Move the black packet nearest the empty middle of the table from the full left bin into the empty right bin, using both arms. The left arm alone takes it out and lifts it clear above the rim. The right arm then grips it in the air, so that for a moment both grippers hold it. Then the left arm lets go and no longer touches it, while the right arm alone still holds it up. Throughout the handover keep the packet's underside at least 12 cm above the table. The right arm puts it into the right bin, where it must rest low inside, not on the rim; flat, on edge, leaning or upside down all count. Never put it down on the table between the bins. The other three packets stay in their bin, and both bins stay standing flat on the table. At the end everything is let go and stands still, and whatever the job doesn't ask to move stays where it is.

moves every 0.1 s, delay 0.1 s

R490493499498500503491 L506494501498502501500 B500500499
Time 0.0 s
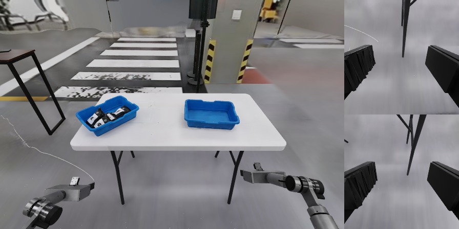C536 R597682373500576565600499501071e600628252 L389691362503574567600498497072e383628240 E500536

R481485498497499506491 L514484504497505502500
R470475498496499509500 L522475507495508503500
R462471496494499511500 L527471508493510504500e481496531
R458467497494499512500 L529467509493511504500e482495537
R458467497494499513500 L527468508492511505500
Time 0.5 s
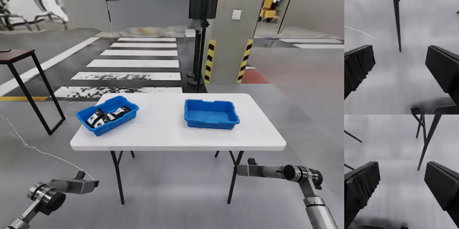C536 R582672370488581558599514501063e596627257 L398683361506582557599502486072e379627249 E500536

R459467497494499513500 L529467509493511504500
R459468497493499512500 L529467509494511504500
R458467497494499512500 L528468509493511504500
R458467497494498513500 L528468509493510504500
R459468496494498513500 L528467509493510504500
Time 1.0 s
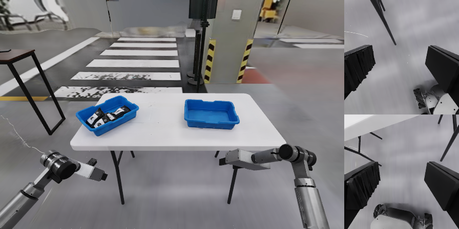C536 R560656367467582547593538499063e587624267 L412669363509591540594505467072e381624270 E500536

R459467497494499512500 L528468508493511504500
R459468496493499512500e488490520 L528468509493510504500
R459468496494499512500e490490519 L528468509493510505500
R460468496494499512500 L527467509493510504500
R459468496493499513500 L527468508493510504500
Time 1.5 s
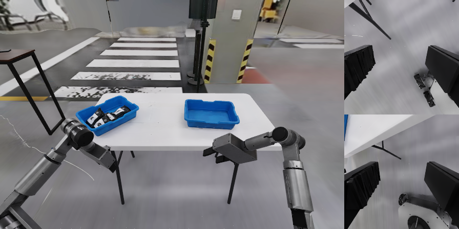C536 R537640365447577536581558494063e579619277 L426654365508597522586505449072e391614293 E500536

R459468496494498513500 L527468508493510504500
R459468495494498512500 L527468507493510504500
R459468495493499512500e491490513 L527468508493510504500
R458468495493499513500e495491512 L527468508493510504500
R468475496495499510500 L522473507495508504500
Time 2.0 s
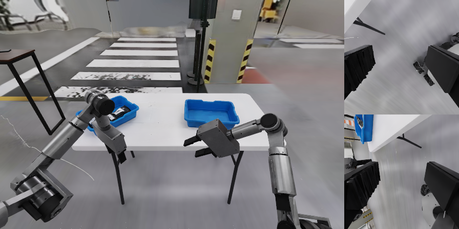C536 R514624362429566525564575486063e570613284 L439640366504600505574500433072e404598309 E500536

R476480497497499507500 L517479506496506503500
R488489499499499503500 L508488504498503502500
R498496500e506500504 L502494504
Re508502502 L500498503
R502500501 L500498502
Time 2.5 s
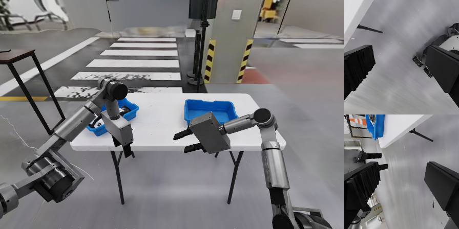C536 R505616361423560521557580484063e568611286 L445633368501600498569498428072e411588315 E500536

L499498502
L499498503
L500499502
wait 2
B505502500
B510503500
B514505500
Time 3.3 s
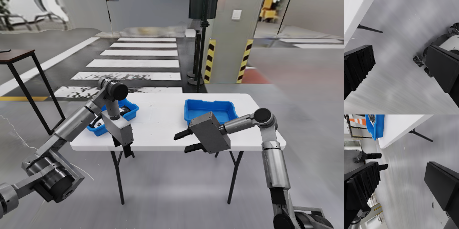C536 R506617362423560522558580484063e568611287 L445633368500600498569499428072e411588316 E500536

B517506500
B518507500
B518507500
B518507500
B518506500
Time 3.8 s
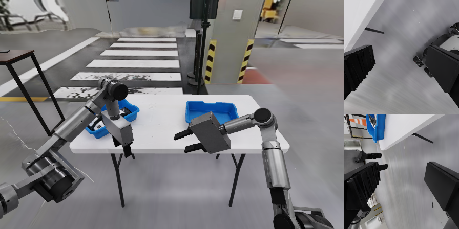C537 R504621364423560521558580485063e568616290 L443638370500600499570499429072e410593317 E500536

B518506500
B518506500
B518507500
B518507500
B518507500
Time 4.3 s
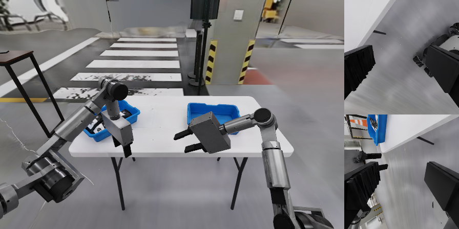C536 R510621364423560520558580485063e575615290 L450637369500600499570499429072e417592316 E500536

B518506500
B518506500
B518506500
B518507500
B518507500
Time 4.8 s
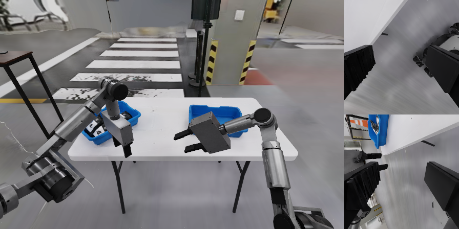C536 R510618364423560520558580485063e574612290 L449634370500600499570499429072e416589317 E500536

B518507500
B518507500
B518506500
B518506500
B518506500
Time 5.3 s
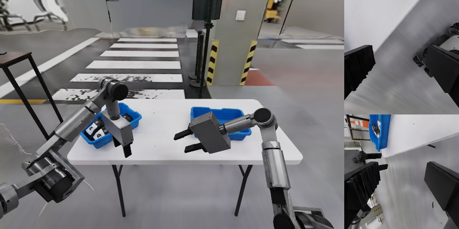C536 R511620366423560521558580484063e574614291 L450637372500600499569499428072e417592319 E500536

B518507500
B518507500
B518507500
B518507500
B518506500
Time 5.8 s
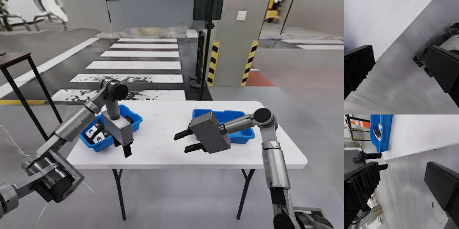C536 R507620363423560521558580485063e571614289 L446636369500600499570499428072e413591316 E500536

B518506500
B518506500
B518507500
B518507500
B518507500
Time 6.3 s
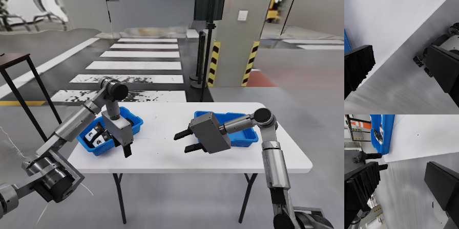C536 R510620369423560520558580485063e574614295 L449637375500600499570499429072e416592322 E500536

B518507500
B518506500
B518506500
B518506500
B518507500
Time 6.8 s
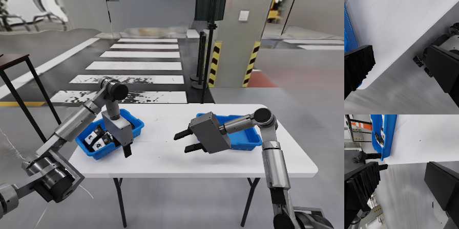C536 R510618366423560522558580484063e572612290 L449634372500600499569499427072e415590320 E500536

B518507500
B518507500
B518507500
B518506500
B518506500
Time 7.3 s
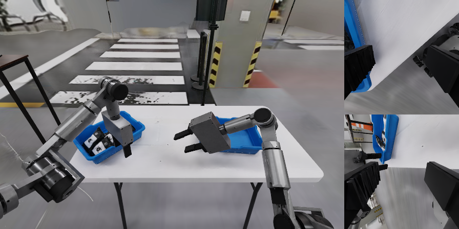C536 R512615368422560520558580485063e577609294 L451631373500600499570499429072e419586320 E500536

B518506500
B518507500
B518507500
B518507500
B518507500
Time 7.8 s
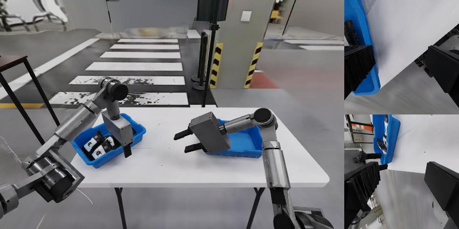C536 R509618363423560521558580485063e573613289 L449635369500600499570499429072e416590316 E500536

B518506500
B518506500
B518506500
B518507500
B518507500
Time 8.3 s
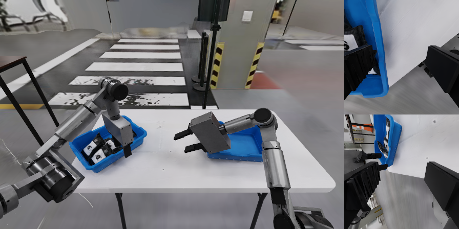C537 R512620366423560520558580485063e576615292 L451637371500600499570499429072e418592318 E500536

B518507500
B518507500
B518506500
B518506500
B518506500
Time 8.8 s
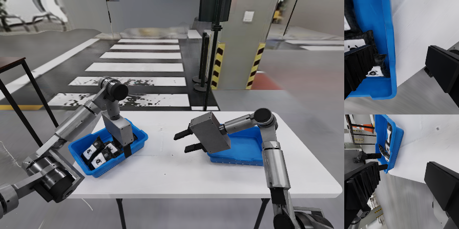C536 R507617364423560522558580484063e570612289 L446634370500600499569499428072e412589318 E500536

B518507500
B518507500
B518507500
B518507500
B518506500
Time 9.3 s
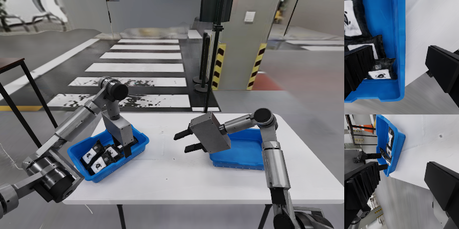C536 R505622366423560521558580485063e569616292 L445638371500600499570499428072e411594319 E500536

B518506500
B518506500
B518507500
B518507500
B518507500
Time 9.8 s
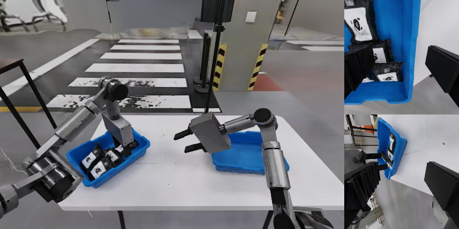C536 R511622362423560520558580485063e576616288 L451638367500600499570499429072e418593314 E500536

B518507500
B518506500
B518506500
B518506500
B518507500
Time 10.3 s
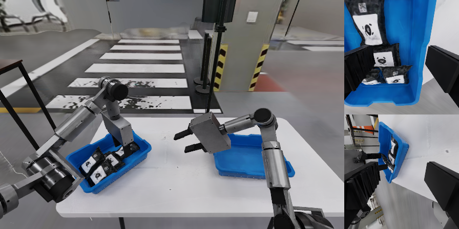C536 R508618367423560522558580484063e571612292 L447634373500600499569499428072e414590321 E500536

B518507500
B518507500
B518507500
B518507500
B518506500
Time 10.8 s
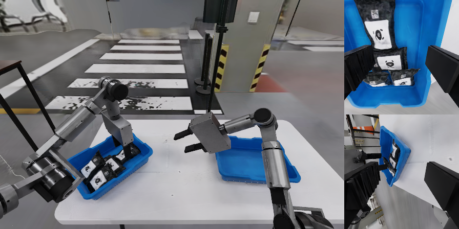C536 R513620366423560521558580484063e576614292 L452636373500600499569499428072e418592320 E500536

B518506500
B518506500
B518507500
B518507500
B518507500
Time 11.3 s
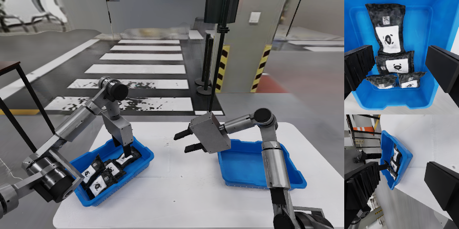C536 R506622362423560521558580485063e570616288 L446638368500600499570499428072e412593315 E500536

B518507500
B518506500
B518506500
B518506500
B518507500
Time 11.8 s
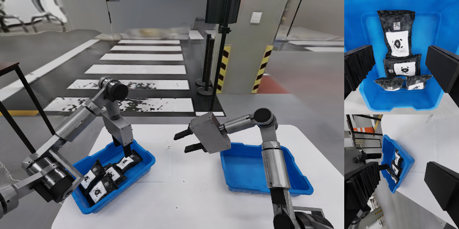C536 R511619366423560523557580483063e572613290 L450636373500600499568499426072e415591322 E500536

B518507500
B518507500
B518507500
B513505500
B508503500
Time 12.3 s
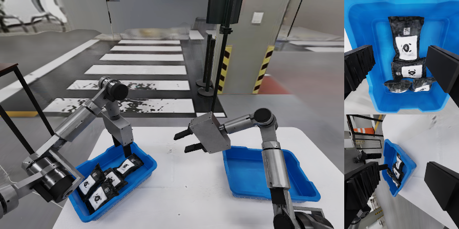C537 R509616363423560521558580484063e572610288 L448632369500600499569499428072e415587316 E500536

hold
hold
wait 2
R496497499 L501505498
R491494499 L502511497
R489492499 L502514496
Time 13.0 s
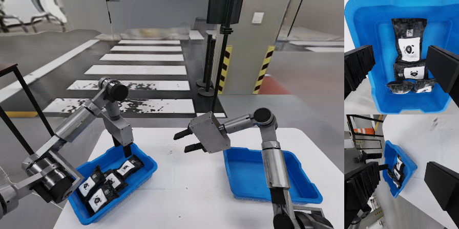C535 R509617366422560519558580486063e575611293 L449635370500600499571499430072e417590317 E500536

R489492499e506499506 L502514496
R490492499e509500507 L502512497
R493494499 L502511497
R492495499 L502510497
R493495500499500501500 L502509498
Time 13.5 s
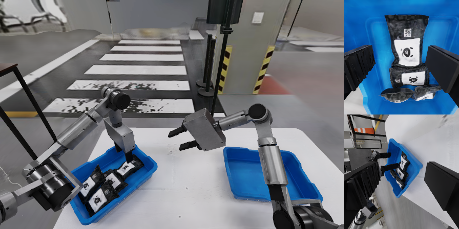C535 R504613365422560519558580486063e576610296 L451641369500600499571499430072e417593314 E500536

R493495499e506499505 L502508498
R494496499e509500506 L501507498
R496497500 L501507498
R496497500 L501506498
R495496500 L501506498e494502499
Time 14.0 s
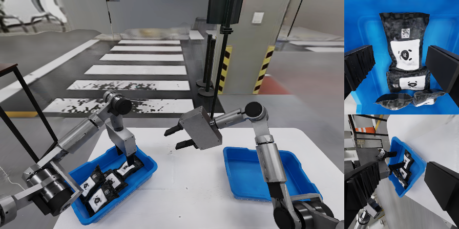C535 R501611365422560519558580485063e577610298 L451645368500600499571499430072e417595313 E500536

R496497500 L501505499e494502500
R496497499e506500504 L499504499
R497498499e508500504 L500504499
R498499500 L501504499
R498498500 L501503499
